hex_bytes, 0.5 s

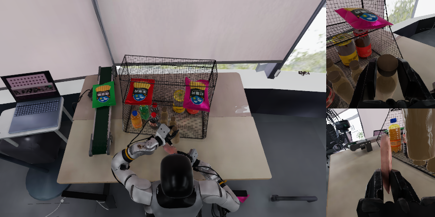R 59 1036 389, -87 3 49, 48 19 86, 10. L 51 880 459, 73 19 66, 67 0 -74, 26. Camera 1129, -1 83 55, 100 1 0

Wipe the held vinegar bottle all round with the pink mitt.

A2B6E074DB17743909FFF7C68BF6E336F7F88D2FFF
